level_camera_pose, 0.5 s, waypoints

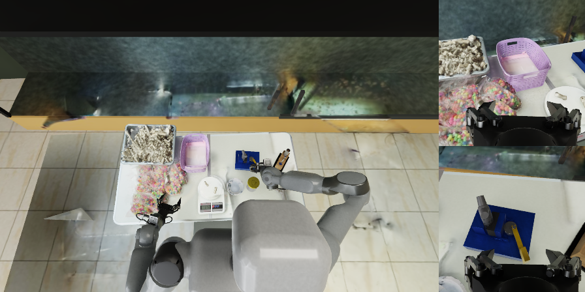R 229 1319 477, -6 86 50, 99 -1 13, 89. L -275 1250 273, 22 57 79, 96 0 -27, 89. Camera 1448, -1 91 42, 100 1 0
R557830369494586550599499513089 L431813318522557579596500473089

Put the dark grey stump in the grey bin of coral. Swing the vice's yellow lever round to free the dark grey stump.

R554830368493586550599500513088 L432812319
